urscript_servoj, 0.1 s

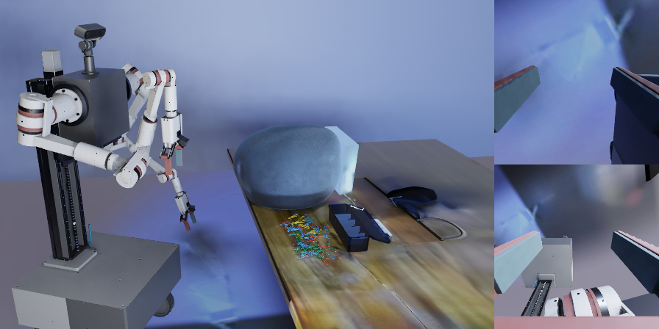R joints 165 -95 -77 -83 -34 155 -29, 557 -329 295, 0 0 -100, 0 -100 0, 78. L joints -51 -81 103 -105 8 48 -20, 284 431 -336, 30 0 -95, 1 -100 0, 78. Torso joints 476. Base. Camera 1216 -1729 873, -26 90 -34, 96 28 0
servoj([2.8879, -1.6643, -1.3452, -1.4532, -0.5912, 2.6978, -0.5143]) # right
rq_move(0) # right
servoj([-0.8865, -1.4106, 1.7896, -1.8251, 0.1333, 0.8317, -0.3485]) # left
rq_move(0) # left
set_torso([0.476])
set_base([0.000, 0.000, 0.0000])

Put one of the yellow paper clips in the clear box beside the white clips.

set_base([0.010, -0.001, 0.0143])
